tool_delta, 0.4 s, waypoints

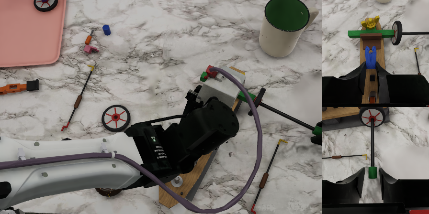R 299 635 226, -80 47 38, 49 15 86, 33. L 74 599 255, 43 50 75, 86 1 -50, 19. Camera 697, -5 91 41, 100 5 0

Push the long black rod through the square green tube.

R500500500500500500471 L500500500500500500486
